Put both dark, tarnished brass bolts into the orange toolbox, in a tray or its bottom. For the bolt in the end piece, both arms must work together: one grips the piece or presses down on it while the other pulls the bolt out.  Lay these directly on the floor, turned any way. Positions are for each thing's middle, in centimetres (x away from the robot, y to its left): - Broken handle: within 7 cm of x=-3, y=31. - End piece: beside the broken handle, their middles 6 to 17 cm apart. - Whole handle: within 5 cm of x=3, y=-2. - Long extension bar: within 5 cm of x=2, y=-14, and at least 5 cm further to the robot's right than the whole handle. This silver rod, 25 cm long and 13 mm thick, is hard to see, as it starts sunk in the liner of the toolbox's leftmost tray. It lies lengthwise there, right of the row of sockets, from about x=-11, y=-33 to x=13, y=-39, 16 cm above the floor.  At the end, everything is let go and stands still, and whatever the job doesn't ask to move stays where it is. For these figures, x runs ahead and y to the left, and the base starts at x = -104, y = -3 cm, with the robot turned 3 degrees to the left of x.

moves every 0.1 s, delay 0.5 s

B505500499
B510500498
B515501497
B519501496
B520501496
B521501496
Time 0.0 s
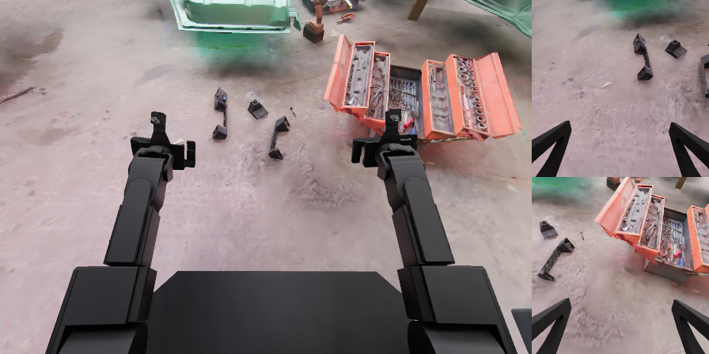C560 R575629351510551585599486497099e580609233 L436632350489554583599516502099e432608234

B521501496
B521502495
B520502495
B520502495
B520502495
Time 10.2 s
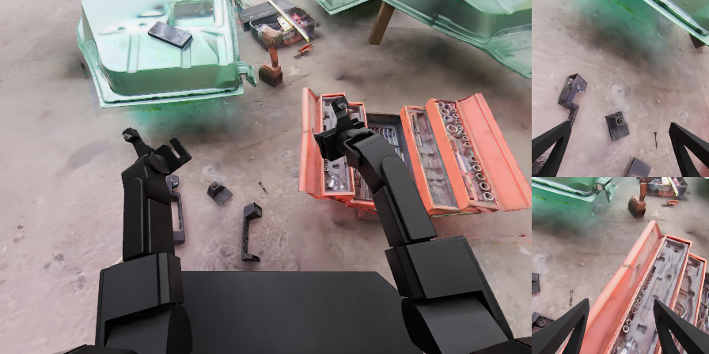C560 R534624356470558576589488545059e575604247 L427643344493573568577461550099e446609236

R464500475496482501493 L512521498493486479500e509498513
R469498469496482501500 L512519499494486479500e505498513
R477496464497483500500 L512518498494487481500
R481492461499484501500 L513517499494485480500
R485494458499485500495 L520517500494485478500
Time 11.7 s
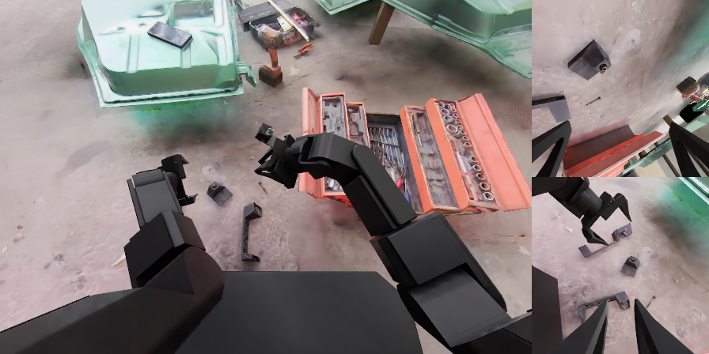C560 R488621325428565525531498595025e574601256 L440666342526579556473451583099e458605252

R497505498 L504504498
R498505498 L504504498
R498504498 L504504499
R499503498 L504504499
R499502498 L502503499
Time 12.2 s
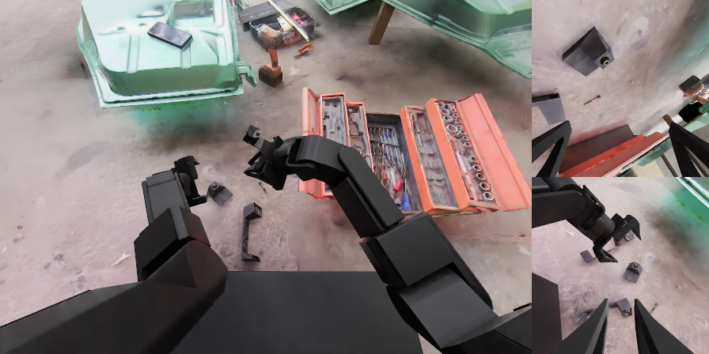C560 R486621324427564524530499595025e571602256 L445669344529578556471452582099e459605253

hold
hold
hold
R500508500e500507500 L499507500e499507500
R500514500e500514500 L499514500e499514500
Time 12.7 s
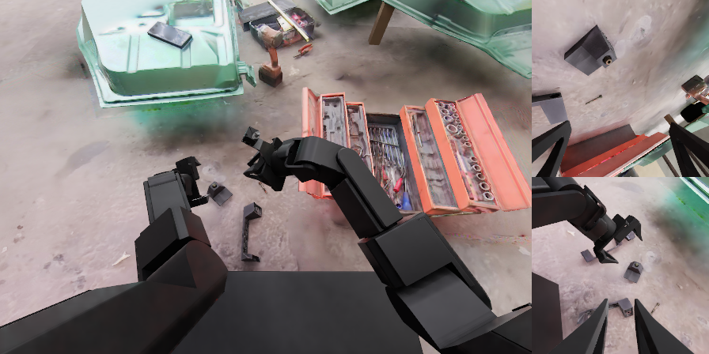C560 R485622324427564524530499595025e571602256 L446670344529578555471452583099e459605253

R500521500e500521500 L499521500e499521500
R500526500e500526500 L499527500e499526500
R500530500e500530500 L498531499e499530500
R500534500e500534500 L498534499e500534500
R500537500e500538500 L498537499e500538500
R501538499e501542501 L498538500e501542500
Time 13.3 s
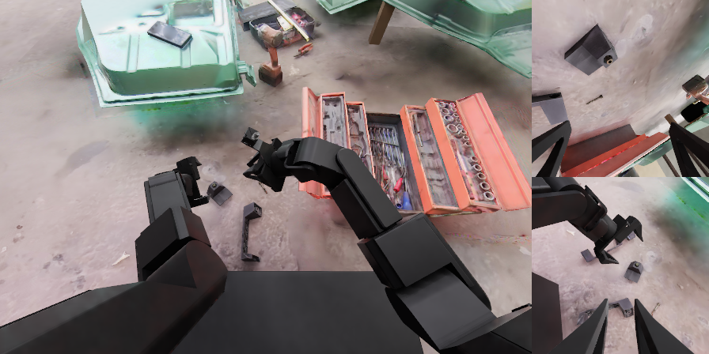C560 R485623324427564524530499595025e570603256 L447671344530578555471452583099e459606253

R501538500e502545502 L497537501e502546500
R502537501e503548503 L497535503e504550500
R501537501e504552504 L498534503e505554499
R501537501e504555505 L498535502e507559497
R502531501e505553506 L498530502e508557496
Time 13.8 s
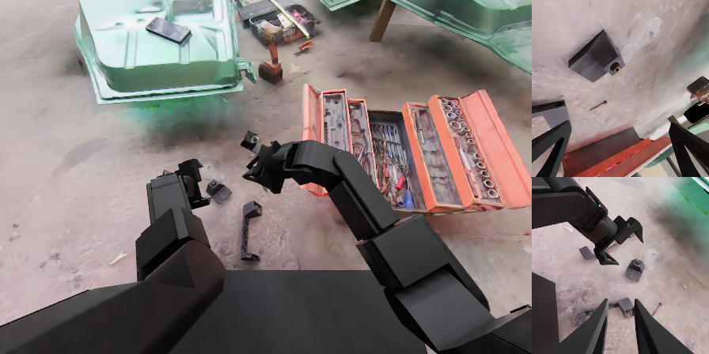C559 R490622325427565524531499595025e575599257 L453670345530579554473453584099e463601256

R502526501e506551506 L497524502e509556495
R501521501e507548507 L496519504e510554495
R501519502e507546507 L496517505e510552495
R500517502e507544507 L496516506e510550494
R501516502e507542507 L496515506e510548495
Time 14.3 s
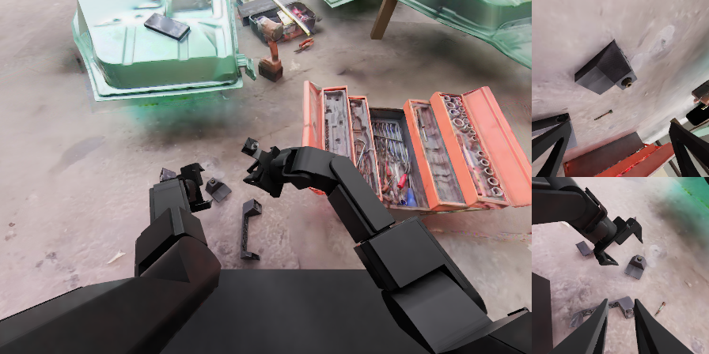C560 R488632325428565524530499595025e573605256 L451680344530579554472453584099e460606256

R501514502e507540507 L497516504e509546495
R500513503e506538507 L497517503e509544494
R500513503e506537506 L499517503e508542495
R501513502e506535506 L501518503e509539496
R501513503e505533505 L502519502e509537495
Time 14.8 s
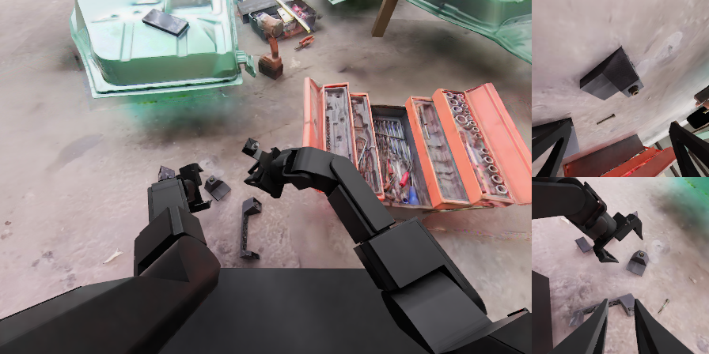C561 R490630325428566523531501595025e574603257 L451677345530579553471454584099e461605257

R501513503e505531505 L503519500e508535495
R502513504e505529505 L502519500e507533495
R502512504e505527505 L502520499e507531495
R502512505e505525505 L503522497e506530495
R503511505e505523505 L503522497e506527495
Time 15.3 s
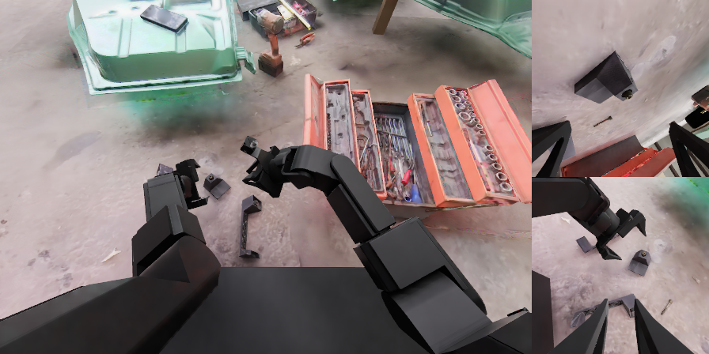C560 R492628327428566523531501595025e576604258 L453674349530579554472453584099e464605260

R504510505e505520505 L502521496e505524496
R504509505e505517504 L502520496e504521496
R504508505e505514504 L502517496e504518496
R504505505e505511504 L502514496e504515496
R504502505e505508504 L502511496e504512496
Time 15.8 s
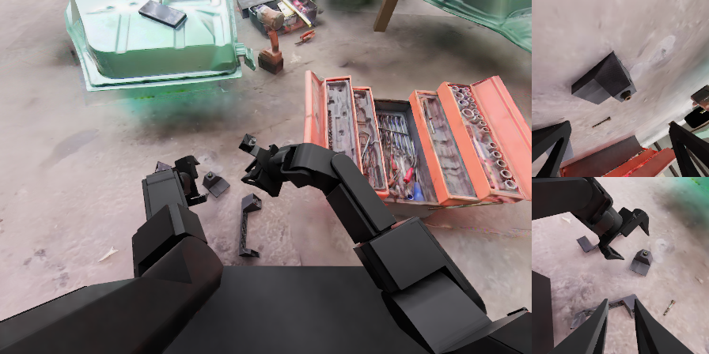C560 R486626323428565523532502595025e571603255 L448671347530578554472453584099e459605257

R505499505 L502508496
R505497505 L503506495
R506496505 L502504495
R505496505 L502504495
R506496505 L502504495
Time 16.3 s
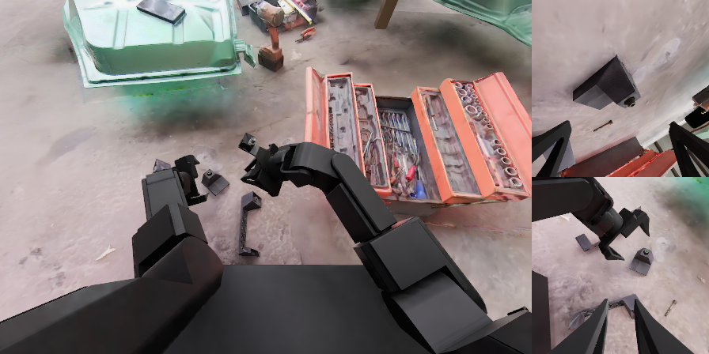C561 R486622323427565523531502595025e571600255 L448667347530578555472452583099e459601256

R506496505 L502504495
R504496505 L503504495
R501495504 L502503496
R500496502 L501502498
hold
hold
